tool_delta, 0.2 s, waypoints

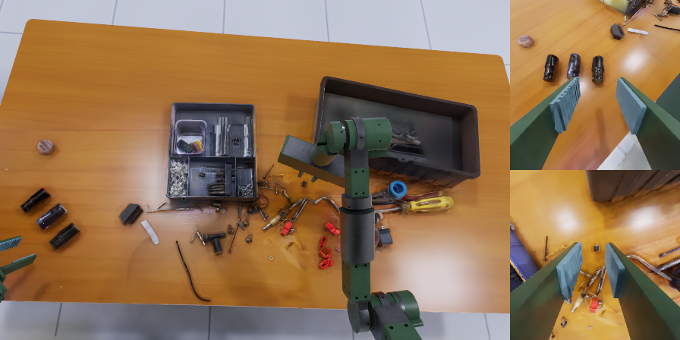R 201 852 350, 6 98 16, 93 0 -36, 27. L -392 824 152, 47 75 47, 71 0 -70, 43. Camera 918, 8 92 38, 100 -9 0

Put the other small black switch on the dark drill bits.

R500505513499500501499 L500500500500500500499
